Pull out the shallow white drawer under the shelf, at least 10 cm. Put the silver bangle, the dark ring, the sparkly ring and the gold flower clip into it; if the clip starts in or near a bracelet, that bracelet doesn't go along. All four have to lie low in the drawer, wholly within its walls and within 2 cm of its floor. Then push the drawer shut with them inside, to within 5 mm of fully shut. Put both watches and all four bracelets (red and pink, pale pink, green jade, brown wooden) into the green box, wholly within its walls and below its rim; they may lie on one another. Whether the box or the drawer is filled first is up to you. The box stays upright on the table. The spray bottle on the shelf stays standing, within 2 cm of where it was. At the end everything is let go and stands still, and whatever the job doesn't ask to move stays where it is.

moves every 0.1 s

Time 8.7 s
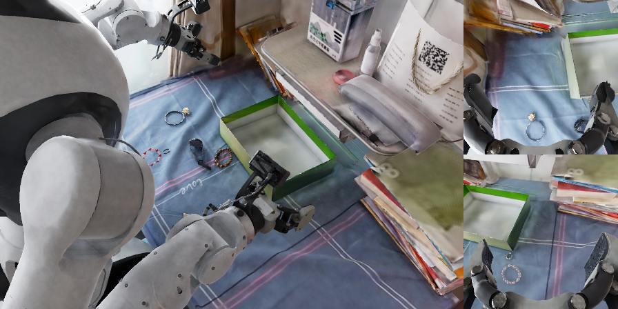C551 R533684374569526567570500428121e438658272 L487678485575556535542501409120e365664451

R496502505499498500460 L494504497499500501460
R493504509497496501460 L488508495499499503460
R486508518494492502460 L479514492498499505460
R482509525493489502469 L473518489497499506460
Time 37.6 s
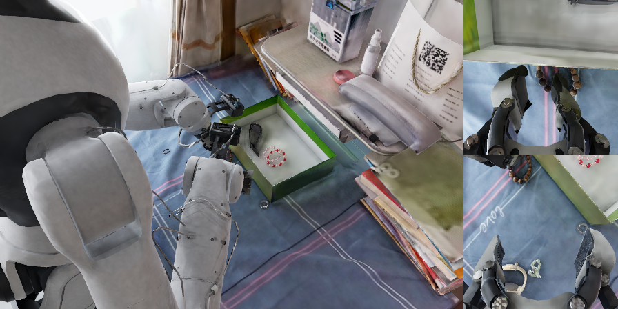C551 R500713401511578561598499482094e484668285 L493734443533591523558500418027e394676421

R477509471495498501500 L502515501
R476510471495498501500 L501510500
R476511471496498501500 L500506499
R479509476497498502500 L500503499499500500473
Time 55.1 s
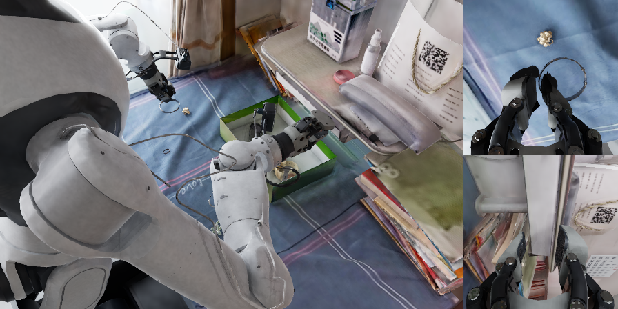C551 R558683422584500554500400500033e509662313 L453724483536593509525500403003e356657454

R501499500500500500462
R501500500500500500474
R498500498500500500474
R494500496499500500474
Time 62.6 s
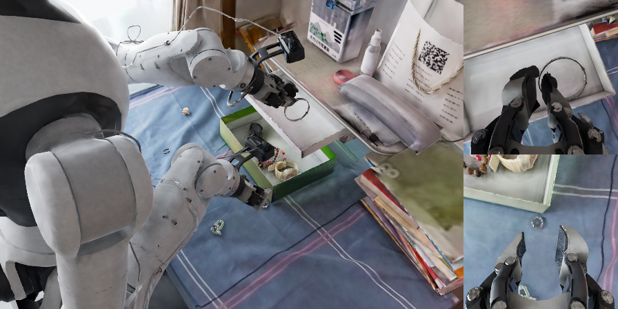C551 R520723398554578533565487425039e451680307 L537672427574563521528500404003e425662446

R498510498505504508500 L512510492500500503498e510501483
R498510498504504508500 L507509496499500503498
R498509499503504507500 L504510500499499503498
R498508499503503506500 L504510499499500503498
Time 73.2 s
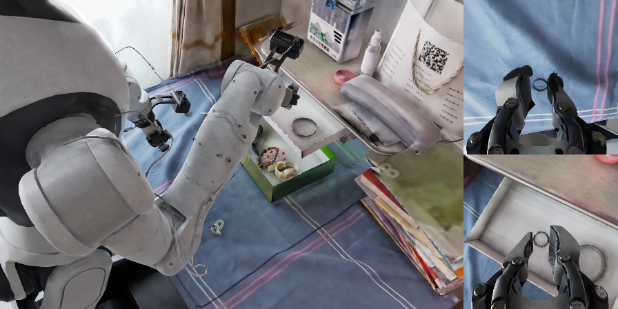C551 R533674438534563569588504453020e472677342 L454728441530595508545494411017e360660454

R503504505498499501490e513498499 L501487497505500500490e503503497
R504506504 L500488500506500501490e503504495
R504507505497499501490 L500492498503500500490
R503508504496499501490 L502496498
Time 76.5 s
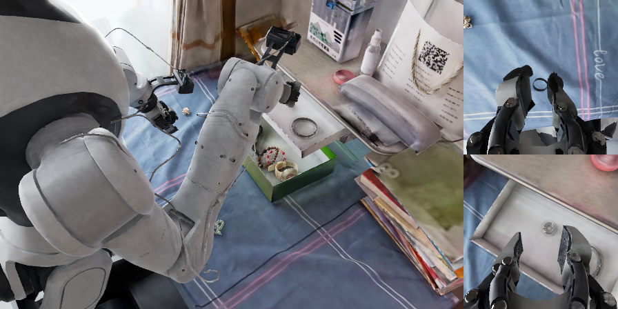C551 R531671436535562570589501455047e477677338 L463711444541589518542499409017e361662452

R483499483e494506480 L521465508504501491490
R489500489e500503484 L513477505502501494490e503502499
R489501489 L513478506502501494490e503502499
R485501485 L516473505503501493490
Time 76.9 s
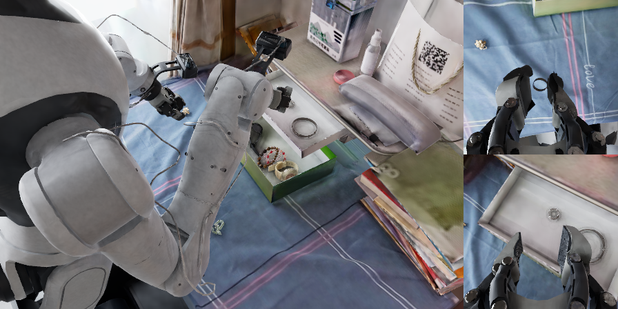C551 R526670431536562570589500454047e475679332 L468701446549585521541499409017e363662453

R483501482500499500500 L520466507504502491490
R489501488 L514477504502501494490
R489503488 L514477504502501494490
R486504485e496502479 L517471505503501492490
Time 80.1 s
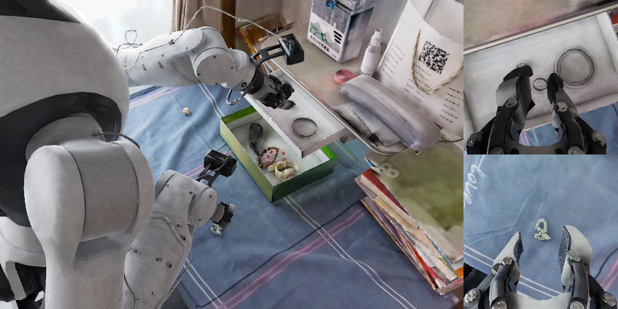C551 R494721384521587545590500457047e454670282 L535677432571568521528500404017e423664445

R498508495496500502500 L503508501499500503490
R498505498497500501500 L502504501e504495506
R498504498498500501500 L502503501500500501490e504495507
R499504497497500501500 L502504502500500502490
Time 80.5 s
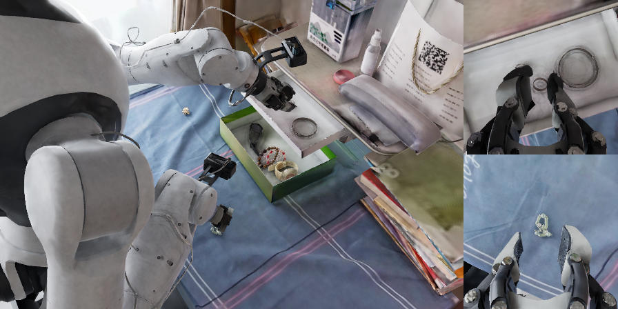C551 R493724382520589541590500457047e455671283 L536679432569570520528500404017e424663446

R499505496497500501500 L502506501
R499505498497500501500 L502505501500500502490
R499506497497500502500e507502501 L502505501
R500504498e508501500 L502504500499500502490
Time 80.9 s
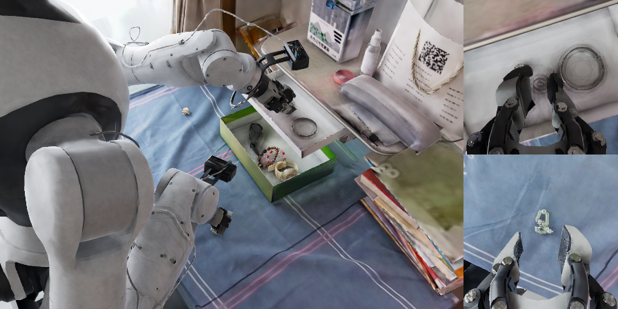C551 R493726381517591538590501457047e456672284 L537682433567572520529500404017e425662446

R501502498 L501502499499500501515
L501499500500500500515e502496507
L501498500500500500513e501496507
L501498501
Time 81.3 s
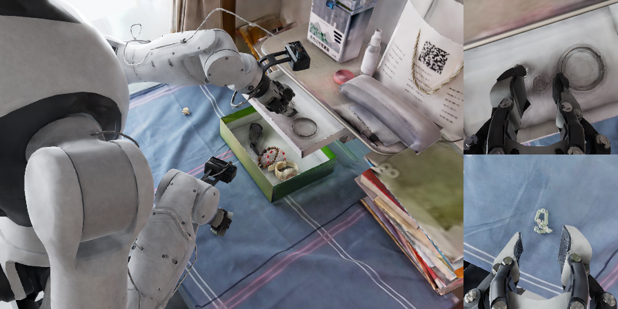C551 R493726381517591538590501457047e457671284 L537682433566573520529500404030e426662447

hold
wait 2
R500502500498497500500 L499493499501500497500
R500503500498495500500 L497485498502500494500
R500505501498492501500 L489476501502500492510
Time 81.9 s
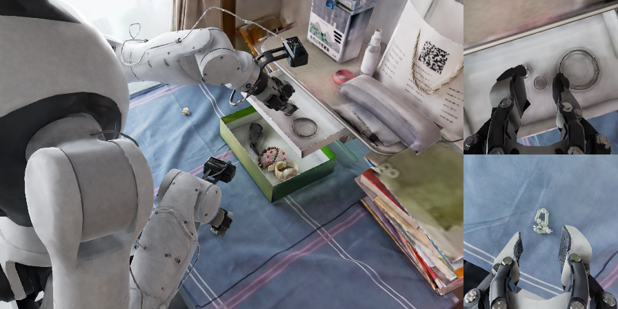C551 R492727381515592537592500462047e459672284 L536678433570569521529500404032e424662448

R500507502497489501500 L483472504502499491510
R502506501498492500500 L486480504502499493507
R502506501498492500500 L483492510501498497500
R501508501497490501500e519500501 L476498519500496499500
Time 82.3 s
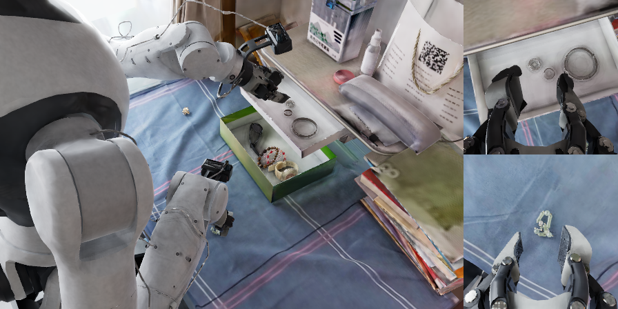C551 R492730382509593535597500474047e463672285 L529671436574563524531500405040e418663451

R502511501497491500500e520500501 L472499525500495500500
R503513501498491500500 L472499525500495501500e475508504
R500514501499495500500 L472499525500494501500e474508501
R501514500 L472501524499494500500
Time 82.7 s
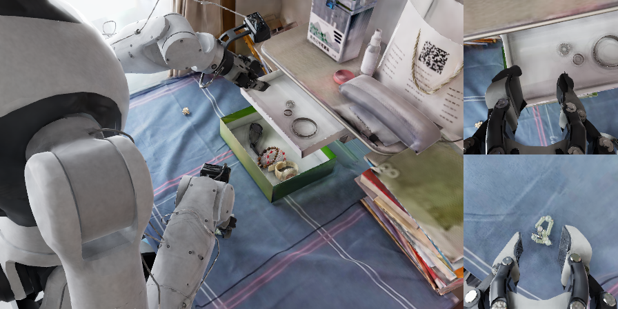C551 R493735382506594534599500483047e468672286 L518671445571563530538500408040e408665454

R500511500 L472501525499495500500
R499508500 L471501525499495501500
R500503500500499500460 L471501525500495501500
R499503499499499500460e506499499 L472502524500495501500e472503500
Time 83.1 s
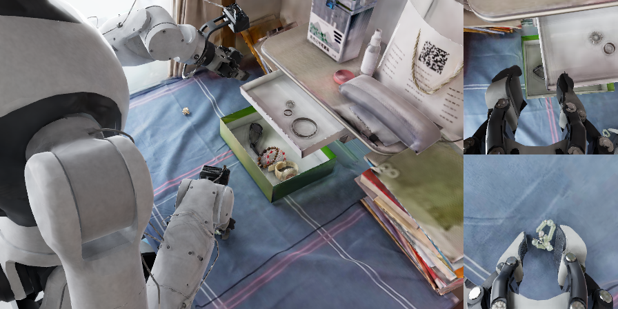C551 R493737383506594535599500484026e468672286 L506671455569564534544500410040e397666457

R501503497499500500465 L472508523498495502500e472504497
R500502497499500500484 L472512523498495503500
R500502497499500500484 L474518521498495504500
R500502497499500500484 L476522519497495505500
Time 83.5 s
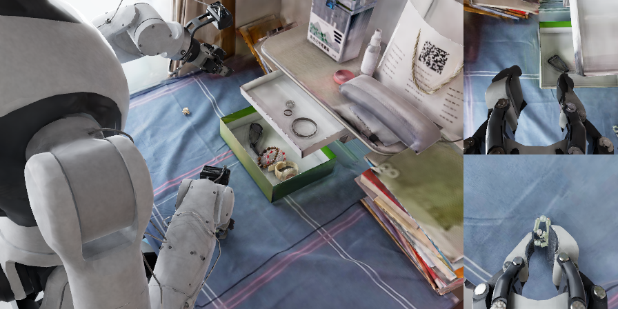C551 R493737383506594535599500484017e470672286 L496677463563568536550499414040e387666457

R500498497 L478527516496496506500
R500493497 L480528515496496506500
R500482497 L480531514496496507500
R500473496502500500490e508492489 L480531514496496507500
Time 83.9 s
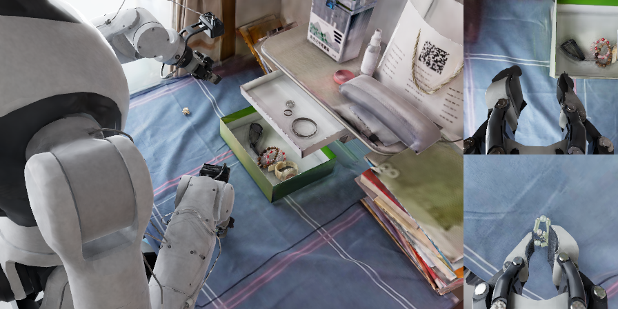C551 R493732382505594534599500484017e470671285 L488688468555576535555498416040e380666456

R500475496503500499490e509490486 L480531513496497506500
R500482495503500499490 L480531513496497506500
R499491497 L480531514496496507500
R500497498 L480530514496496507500
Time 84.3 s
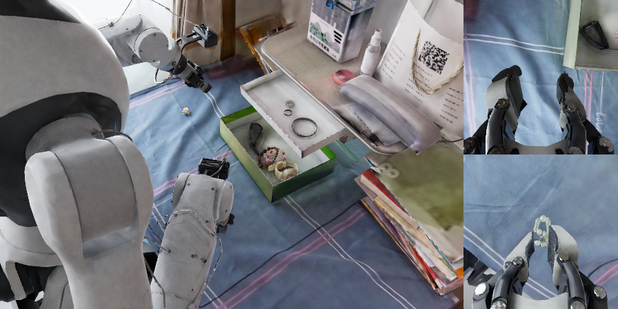C551 R493726380506593537599500484017e473669281 L481700472547582532559498419040e375665455

L481530514496496507500
Re507497498 L480531514496496507500
Re509497498 L480531513496496507500
L480531513496496507500
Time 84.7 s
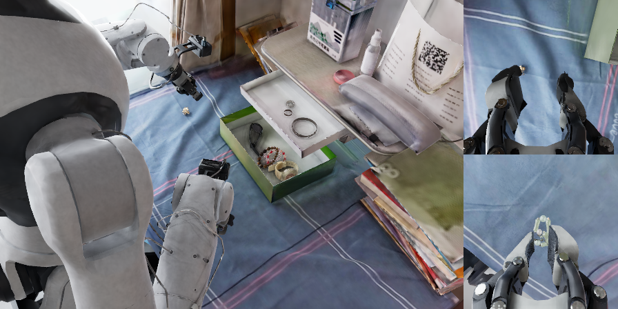C551 R493727380506593537599500483017e475668280 L473712477538588529563499422040e372665454

L488518509497498504500e495495505
L490514507498499503500e495495506
L490515508498498503500
Re508498499 L491515506498498503500
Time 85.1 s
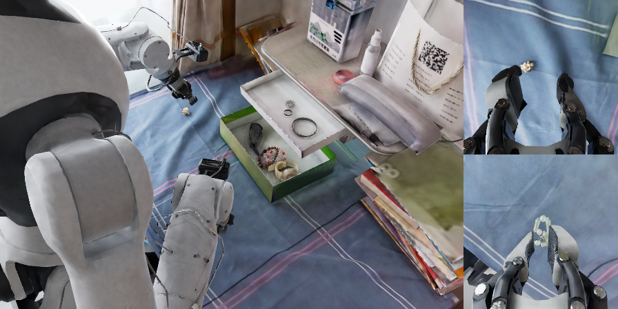C551 R493726380506593537599501483017e475668280 L469719480533591527565499424040e370664455

Re509497499 L493511505
L495508503499499502500
L494509503e499496506
L495508504499499502500e499495507
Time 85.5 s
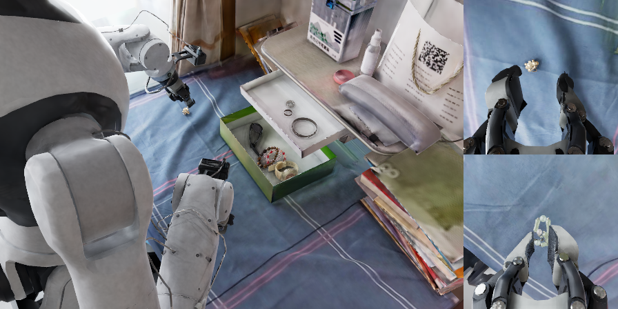C551 R493726380506593537599500483017e477667280 L466722481530592525566499425040e370663455

L494508505
L497504502
Re509497499 L497504501499500501500
Re510497499 L496505502
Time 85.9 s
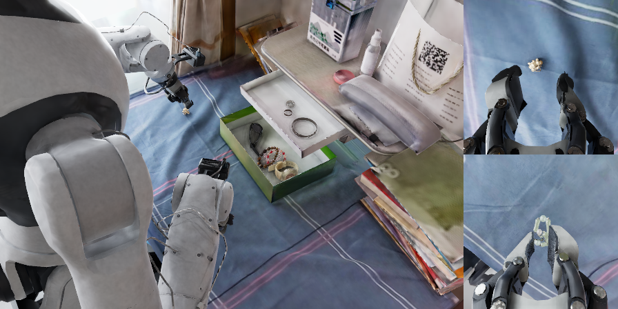C551 R492726380506593537599501483017e478666280 L465724482529593525567499425040e369663456

L496505503499499501500
L496505503
L496506503499499502500
L497506502e501497505
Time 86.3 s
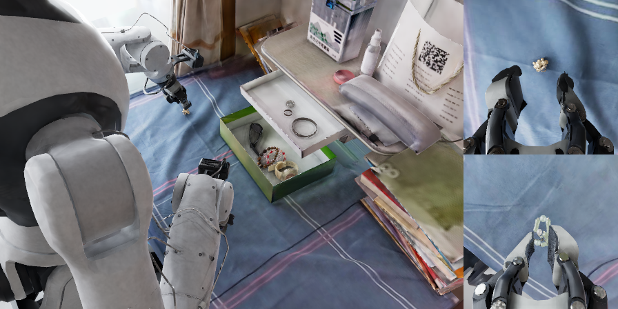C551 R493726380506593537599500483017e479666279 L464727483527593524568500426040e369663456

L499502501e500497505
Re505498500
Re505498500
hold
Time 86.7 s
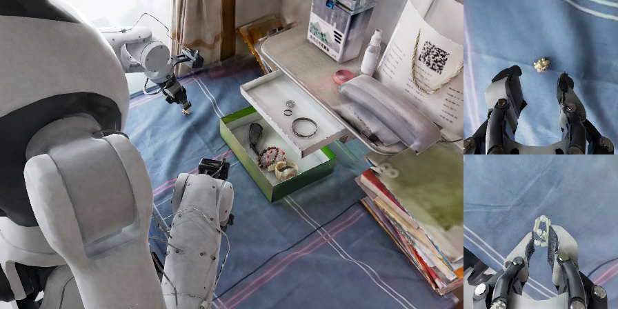C551 R493726380506593537599500483017e481665279 L463727483526594524568500426040e370662457

hold
hold
L501502501499498500500
L502503501499495501500
L503506502499492501500
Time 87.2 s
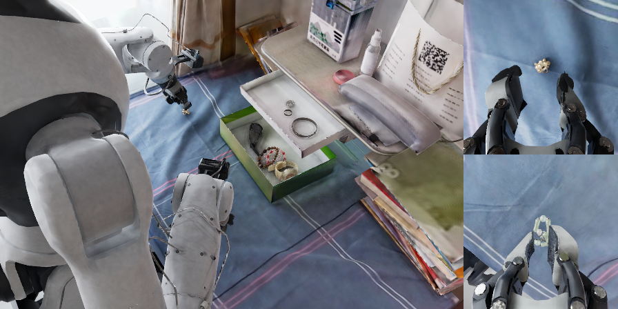C551 R493726380506593537599500483017e481665279 L463728484524594524571500430040e371663457

L505509503498490501500
L504515502498492501500
L503518502499494501500
L501518500500497501500
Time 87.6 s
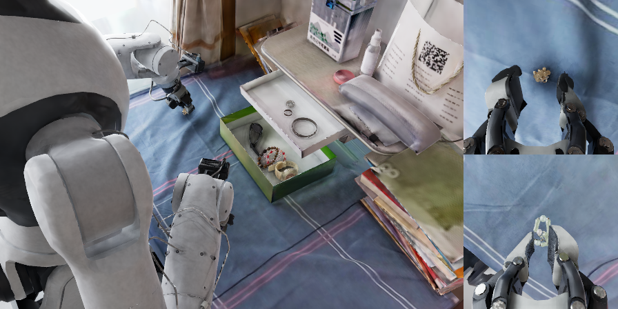C551 R493726380506593537599500483017e481665279 L465734485521595525578499437040e375665455

L501516500
L500511499
L499508499
L500505499500500500460e502505491
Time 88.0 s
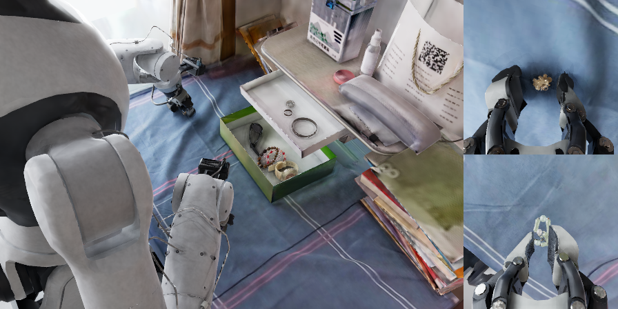C551 R493726380506593537599500483017e481665279 L465737485521594526578500438034e376667453

L500503497499500500460e502505490
L498502497499500501472
L498502499499500501479
L499502499499500501479
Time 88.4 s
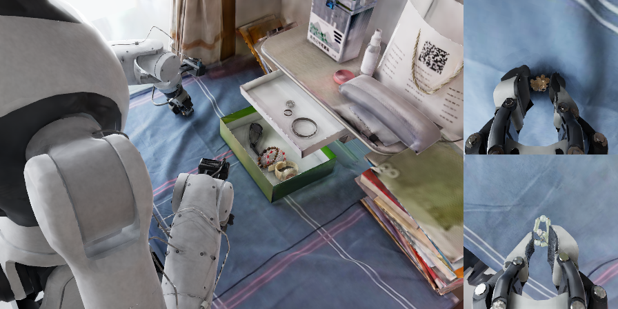C551 R493726380506593537599500483017e481665279 L465737485521595525578500438022e376668451

L499502499500500500479
L499497499
L498493498
L498482499
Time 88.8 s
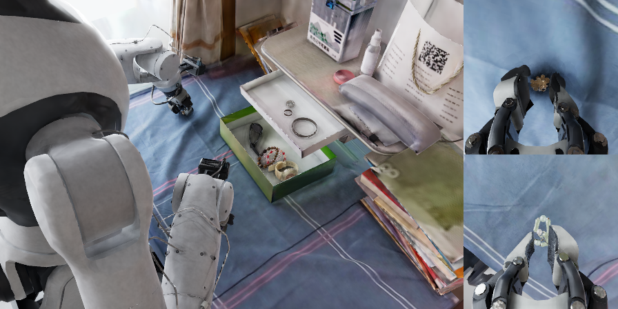C551 R493726380506593537599500483017e481665279 L465735484520595525578499438022e376667452

L497474498502500499490
L498476498503500498490e491499499
L497483497e492500496
L498492497
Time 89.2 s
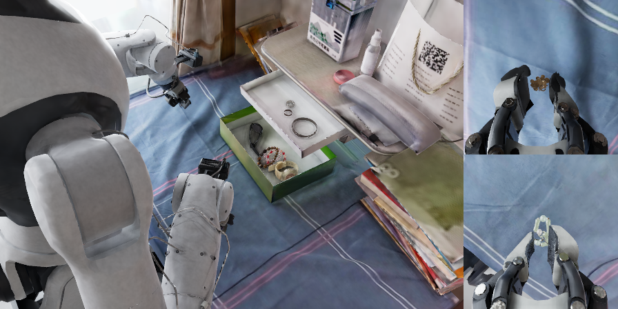C551 R493726380506593537599500483017e481665279 L464727483522594527578500438022e373666452

L499497500
hold
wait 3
L504493498501501498490
L508487495502502496490
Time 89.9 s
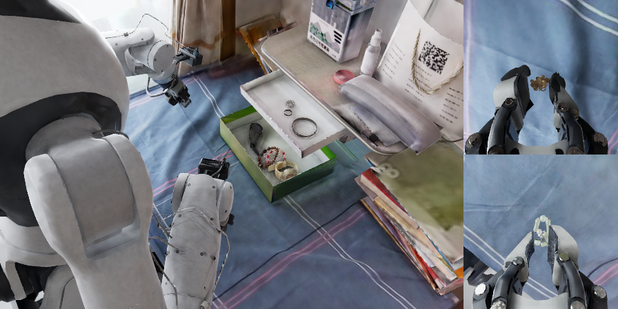C551 R493726380506593537599500483017e481665279 L465725482524593528578499437022e373666452

L517473490503503493490
L523462485503504490490
L529454481504506488490
L531451481505507488490
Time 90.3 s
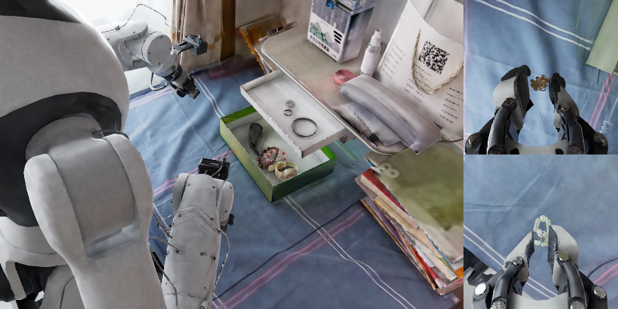C551 R493726380506593537599500483017e481665279 L474710477538587531573492432022e373666452

L532450480505507487490e511505496
L532449480505506487490e514507493
L532449479504506487490
L533448479504507487490
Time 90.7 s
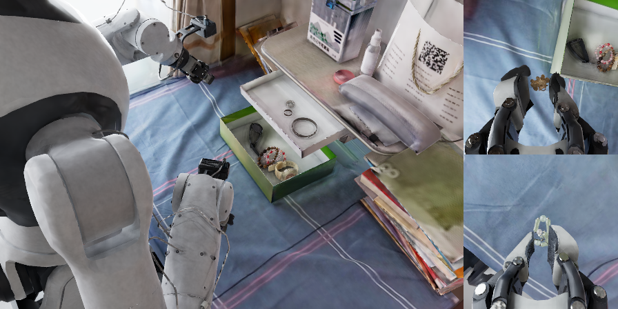C551 R493726380506593537599500483016e481665279 L486690470555577533565486426022e379668451

L533450478504507487490
L533451478505507488490
L532463479505507491490e529505494
L531474480505506494490e530505491
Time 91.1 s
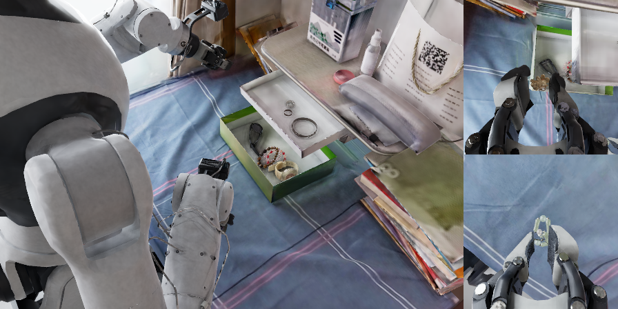C551 R493726380506593537599500483016e481665279 L499673463568566533556483419022e388669451

L519488486502504498490
L521493485503505500490
L527495483505505501490
L533498478505506502490
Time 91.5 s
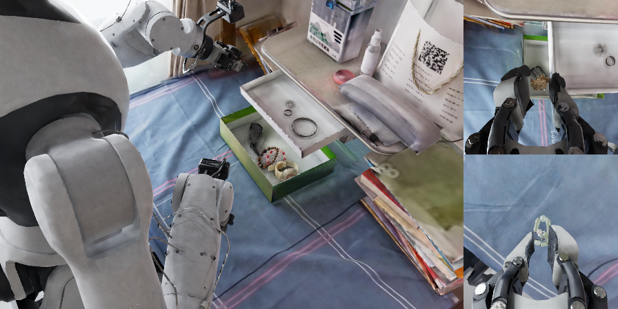C551 R493726380506593537599500483016e481665279 L508671457569564532551487415021e398669450

L533502478505507503490e533499489
L533504479506506503490e532499488
L532505478505506503490
L520502486503504502490
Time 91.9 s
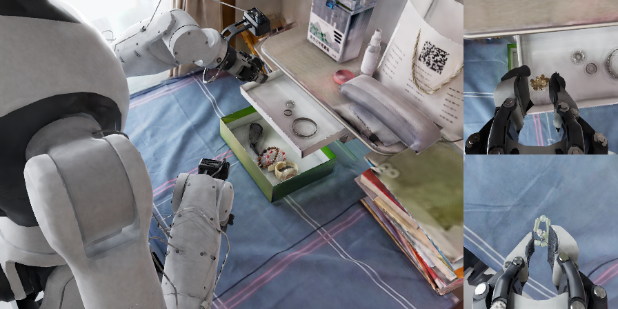C551 R493726380506593537599500483016e481665279 L520672450569565531545495411021e410668447

L516504491502503502490
L517508491502503504490
L513506492501502503490
L508504495501501502490
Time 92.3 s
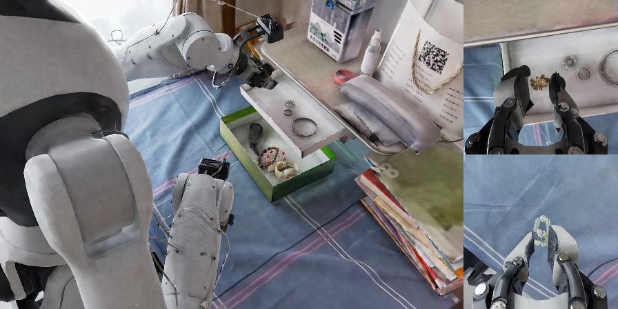C551 R493726380506593537599500483016e481665279 L525675448567567531543499410021e415667446

L506506497500501503490
L506507497500502503490
L506507498499501503490
L506508498499501503490
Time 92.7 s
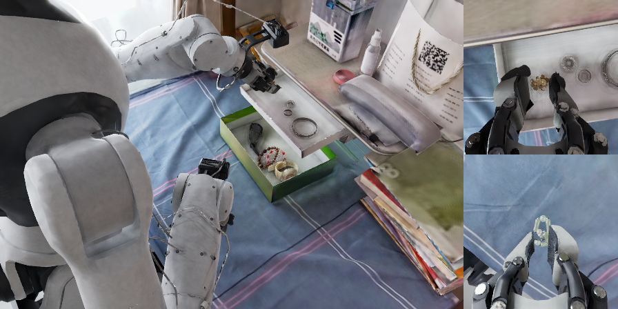C551 R493726380506593537599500483016e481665279 L527678447565570530542500409021e418666446

L505508498499501503490
L503505500
L503504500499500502490
L503505500499500503490
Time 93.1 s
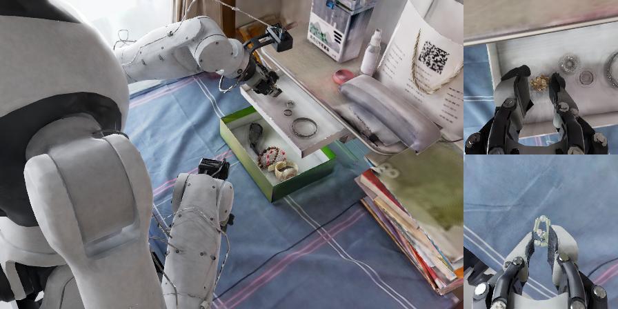C551 R493726380506593537599500483016e481665279 L528681447562573529542500409021e419666446

L503505499
L503505499499500502490e504495506
L503505499498501502490e505495507
L503504502500501502490
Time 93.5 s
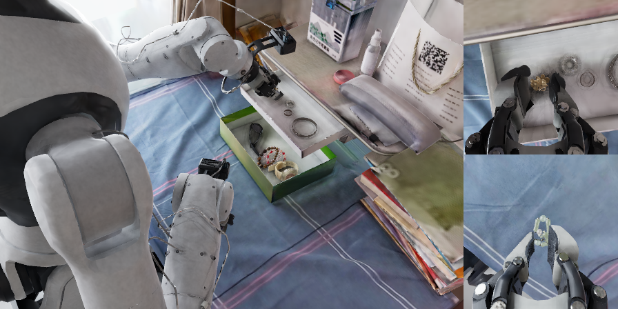C551 R493726380506593537599500483016e481665279 L529683447560575527541499409021e421664447

L502502501500500501517
L501500500500500500517
L500500499500500500515
hold
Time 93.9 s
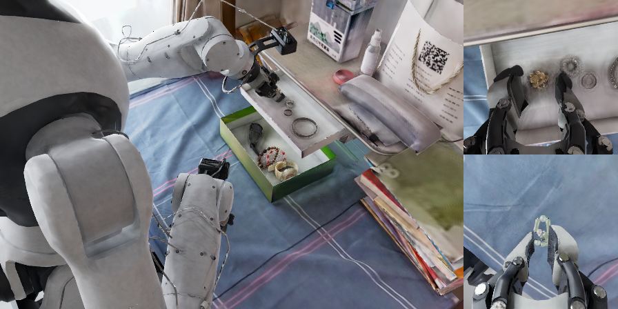C551 R493726380506593537599500483016e481665279 L529683447560576527542500409037e421664447

hold
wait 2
L499495498501500499500
L498490498501500497500
L494480495503501493500
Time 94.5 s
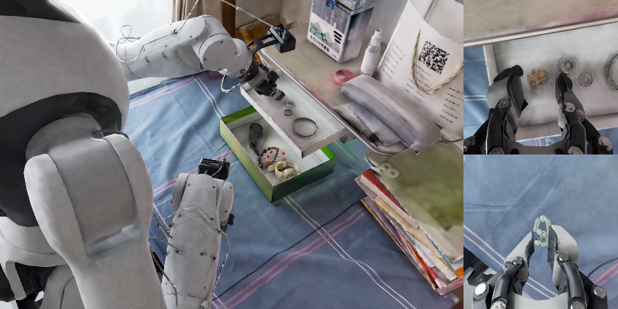C551 R493726380506593537599500483016e481665279 L529680447562573528542500409037e420665447

L490474494504501490500
L482478488504502489495
L474485485504502490495
L469495481503502492500
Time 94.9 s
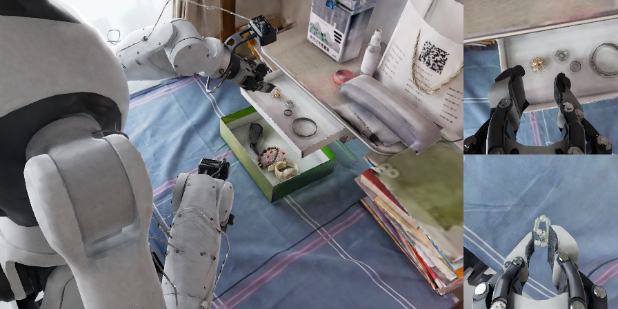C551 R493726380506593537599500483016e481665279 L521672442572561532540500409033e410668448

L468499481503502492500e459515488
L467504481503503492500e455515483
L467507480502503493500
L472517483502503494500
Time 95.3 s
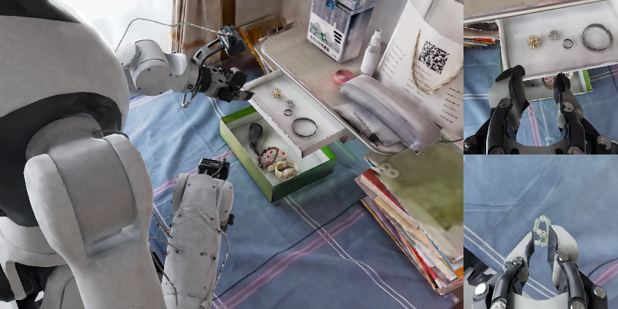C551 R493726380506593537599500483016e481665279 L510672436580550533538500407033e393672443

L477525486502503493500
L486535492502502495500e457502483
L494539497502502496500e467502479
L508530507
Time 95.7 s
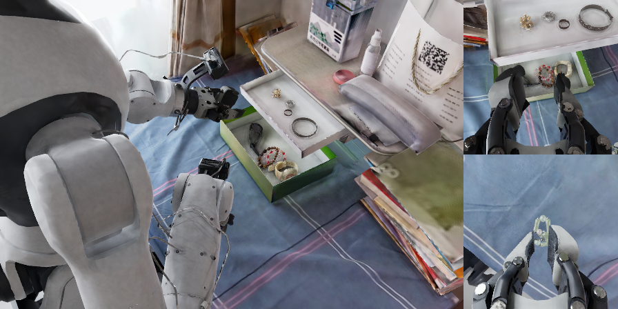C551 R493726380506593537599500483016e481665279 L506683433586541531534500406033e380673439

L518518515
L523503517
L521499514
L524498515
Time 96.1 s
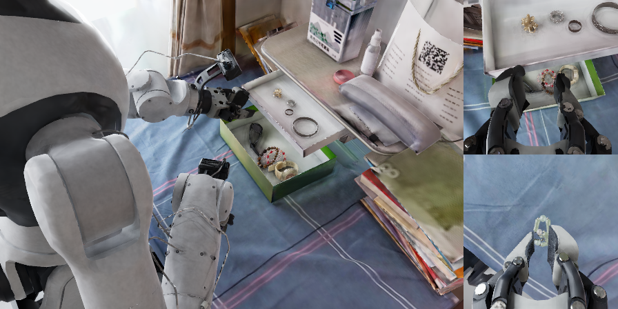C551 R493726380506593537599500483016e481665279 L514687438585542531534500406033e385674439

L528498518
L530497521
L530498520
L519498513
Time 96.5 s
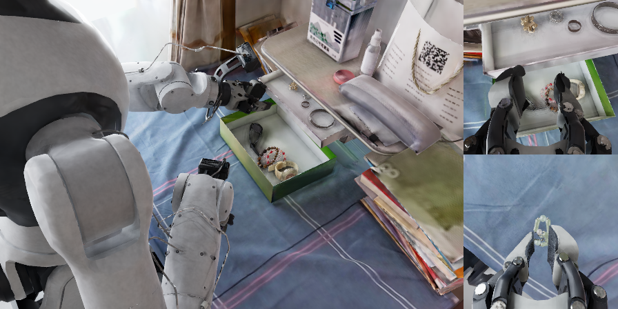C551 R493726380506593537599500483016e481665279 L524687445585542531534500406033e394673440

L512498509
L512499507
L512498508
L510498507
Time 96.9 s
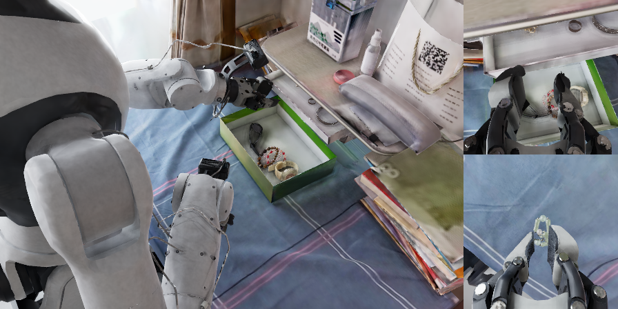C551 R493726380506593537599500483016e481665279 L528687448585542531534500406033e398673441

L509498507
L510498506
L510498506
L510498506
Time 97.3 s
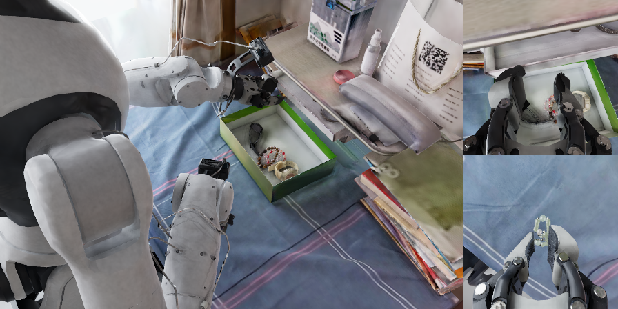C551 R493726380506593537599500483016e481665279 L531687450585542531535500406033e400673441

L506498504
L505498504
L506499504
L507499504
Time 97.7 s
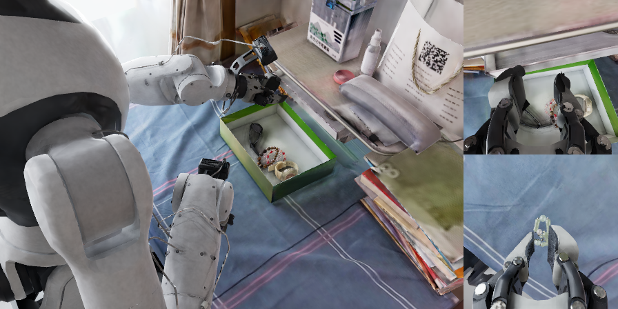C551 R493726380506593537599500483016e481665279 L533687451585542532535500406033e402672442

L507499504
L507498504
L506498504
L504498502
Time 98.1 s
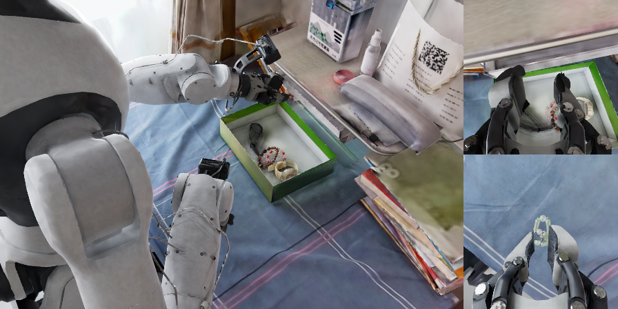C551 R493726380506593537599500483016e481665279 L535687452585542531534500406033e403672442

L502498502
L502497502
L502497502
L502497502
L502497502
L502497502
L502497502
L502497502
L502497502
L502497502
L502497502
L502497502
R503496506501500499490 L495497498
R505492513503500499490 L489497494
R509486523506501499490 L476500492500500500540
